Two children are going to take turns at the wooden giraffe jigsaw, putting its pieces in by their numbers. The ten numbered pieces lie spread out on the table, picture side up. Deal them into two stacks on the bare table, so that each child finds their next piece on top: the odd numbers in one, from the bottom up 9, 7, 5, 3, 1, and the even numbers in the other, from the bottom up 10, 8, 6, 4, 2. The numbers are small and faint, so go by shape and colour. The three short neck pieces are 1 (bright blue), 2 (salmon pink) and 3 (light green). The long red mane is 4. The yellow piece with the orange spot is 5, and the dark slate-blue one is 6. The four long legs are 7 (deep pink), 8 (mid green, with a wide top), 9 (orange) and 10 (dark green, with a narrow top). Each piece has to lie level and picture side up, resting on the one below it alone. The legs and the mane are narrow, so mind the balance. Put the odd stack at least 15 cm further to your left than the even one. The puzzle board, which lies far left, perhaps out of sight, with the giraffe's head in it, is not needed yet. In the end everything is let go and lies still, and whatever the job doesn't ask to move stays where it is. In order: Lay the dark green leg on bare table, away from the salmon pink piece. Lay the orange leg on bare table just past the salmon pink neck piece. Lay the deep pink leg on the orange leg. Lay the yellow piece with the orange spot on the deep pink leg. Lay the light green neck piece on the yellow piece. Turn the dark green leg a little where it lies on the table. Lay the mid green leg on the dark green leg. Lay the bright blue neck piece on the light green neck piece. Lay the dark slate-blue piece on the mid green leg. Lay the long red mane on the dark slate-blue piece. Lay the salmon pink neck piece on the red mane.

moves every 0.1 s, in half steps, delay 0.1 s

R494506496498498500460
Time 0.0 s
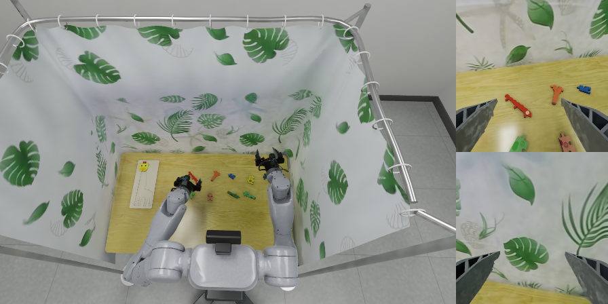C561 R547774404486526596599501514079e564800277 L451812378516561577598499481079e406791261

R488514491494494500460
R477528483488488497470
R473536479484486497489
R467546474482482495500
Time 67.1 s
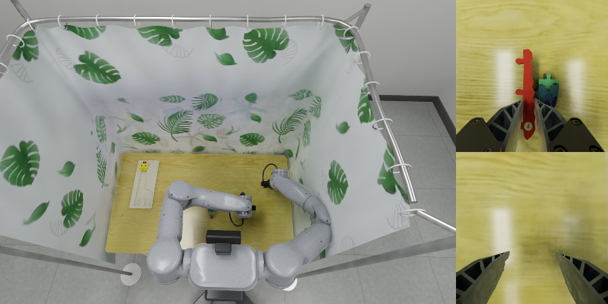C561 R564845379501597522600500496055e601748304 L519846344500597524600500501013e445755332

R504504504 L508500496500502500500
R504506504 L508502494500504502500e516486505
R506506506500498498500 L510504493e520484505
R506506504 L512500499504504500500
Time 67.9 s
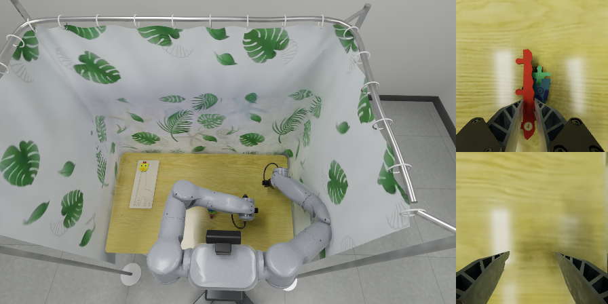C561 R565846381501597523600500497055e600749305 L522847342501597524600500498013e449754332

L500496504
L500498502
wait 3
L506502500
L510504501500502500500
L514508499500504500500
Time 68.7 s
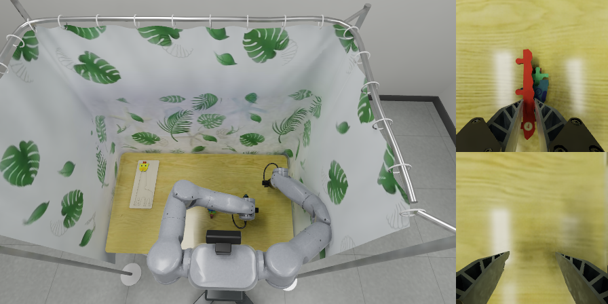C561 R565846381501597522600499497055e600749305 L523847343501597524600500498013e450754332

L514512497
L510514497498504500500
L506514498
L502510498
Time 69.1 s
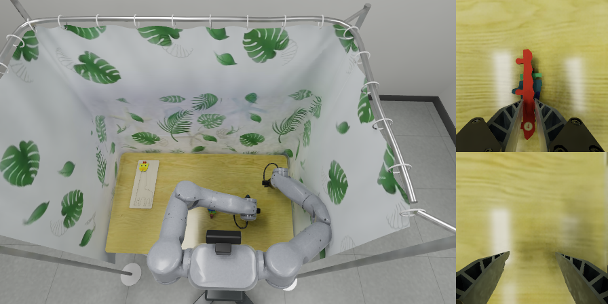C561 R565846381501597522600499497055e600749305 L525849343501597524600500495013e452755332

L502508496
L502506498500500500515e508494500
L500504498500500500515e506492502
L500500502500500500509
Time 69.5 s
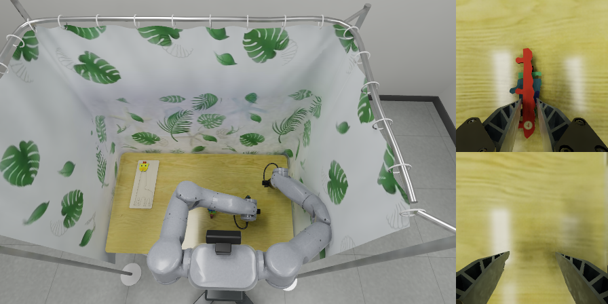C561 R565846381501597522600499497055e600749305 L526850342501597524600500495022e453755332

hold
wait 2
L500494500
L500486500
L488476505500500500522
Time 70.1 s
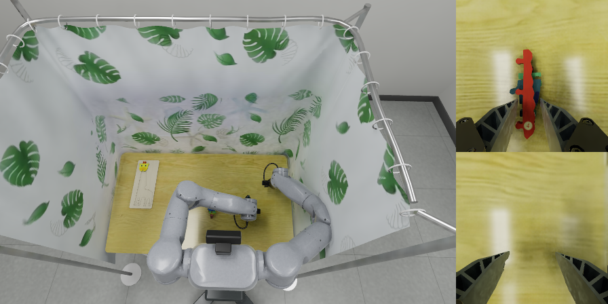C561 R565846381501597522600499497055e600749305 L526850342502597524600500495027e452754332

L473470511500498500522
L451476521500496502511
L436484527
L445490523502496500500
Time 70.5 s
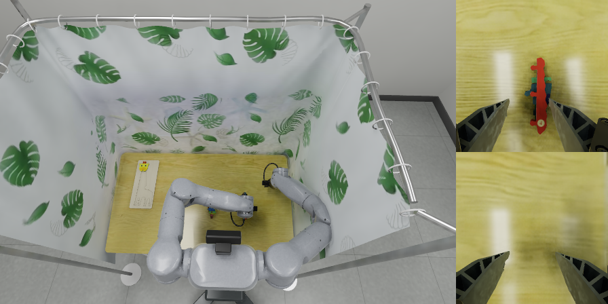C561 R565846381501597522600499497055e600749305 L520845345501597523600500496049e447751333

L445496523
L439500525500496500500
L426502530
L451500521
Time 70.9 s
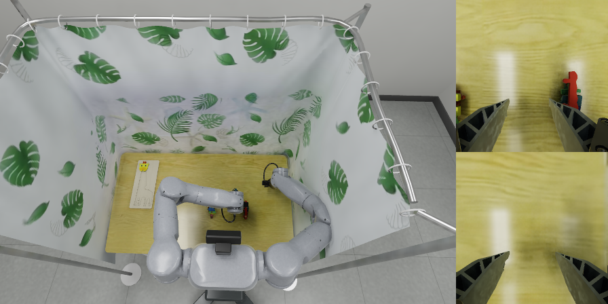C561 R565846381501597522600499497055e600749305 L508844350501597524600500499049e436748333

L451504519500496502500
L443506523
L428508530500496500500e439504481
L449506519e455508484
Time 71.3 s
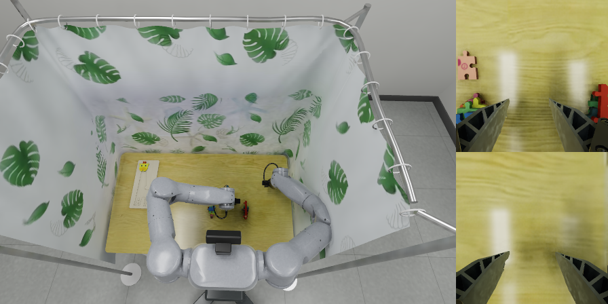C561 R565846381501597522600499497055e600749305 L497845355500597524600500500049e427746332

L451510515500494500500
L445512519
L435514523
L453510518500496500500
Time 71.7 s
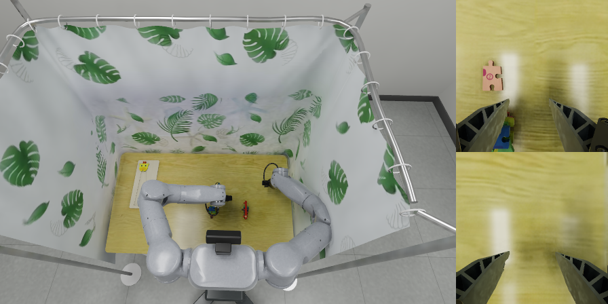C561 R565846381501597522600499497055e600749305 L486847359500597524600500502049e419746329

L463510516
L467510514
L467510512500496502500
L473508511e485510489
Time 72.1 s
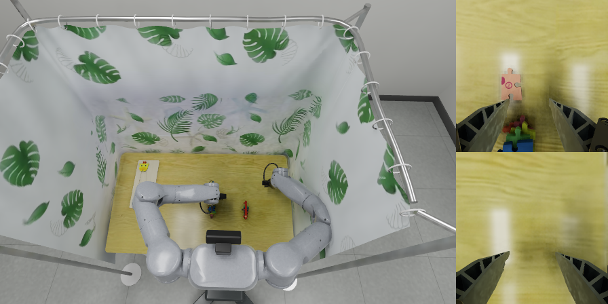C561 R565846381501597522600499497055e600749305 L479849362499597524600500504049e414746326

L480508507e485510489
L484506503
L488506503
L488508505
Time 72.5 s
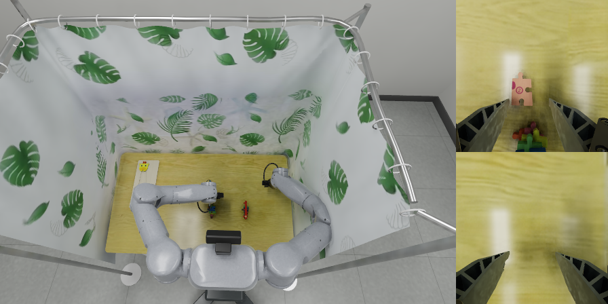C561 R565846381501597522600499497055e600749305 L475850363499597524600500505049e412747325

L486510503
L484510503
L488508501
L492504500
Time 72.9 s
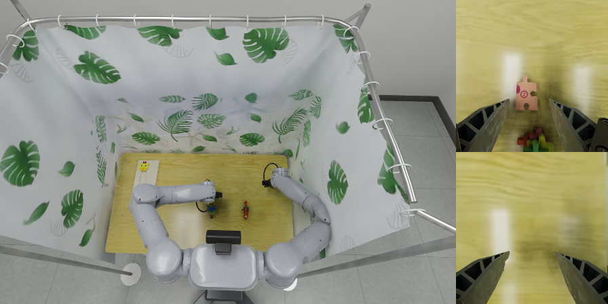C561 R565846381501597522600499497055e600749305 L473851364499597524600500505049e411747325

L496502500
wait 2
L498508498500498500500
L496516498
L498518498
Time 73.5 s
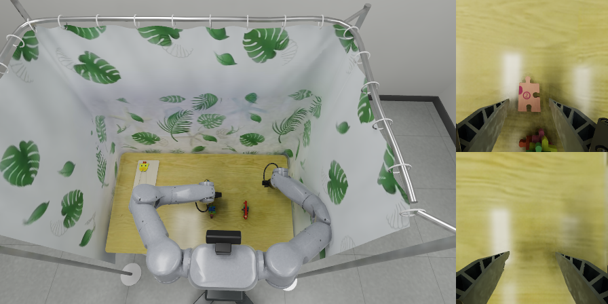C561 R565846381501597522600499497055e600749305 L473852364499597524600500505049e411748324

L500518498
L502512500500498500493
L502508498500498500493
L502504498500500500475
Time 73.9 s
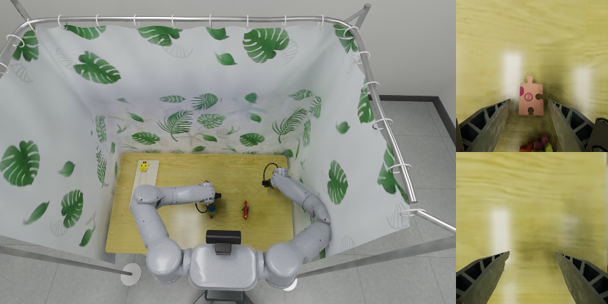C561 R565846381501597522600499497055e600749305 L472855364498597524600500506044e412749324

L502504498500500500478
L502502496500500500489
L502502496500500500494
L502502496498500500494
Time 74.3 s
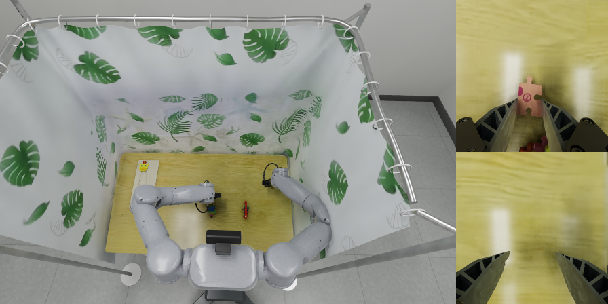C561 R565846381501597522600499497055e600749305 L472855364498597525600500507027e412749324

L502502496498500500494
L502494498500500500504
L500486498
L508474494
L516464497
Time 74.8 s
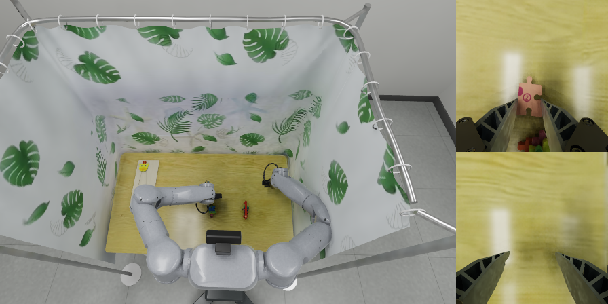C561 R565846381501597522600499497055e600749305 L473854363498597524600500506027e412749325

L541460490500502500500
L557462483
L551472487e518508507
L551480485502502498500e520514507
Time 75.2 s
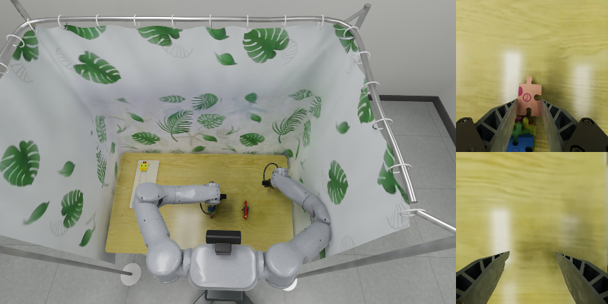C561 R565846381501597522600499497055e600749305 L480848360498597523600501506027e415747326

L559484477
L572482472500504498500
L545486484
L545490482
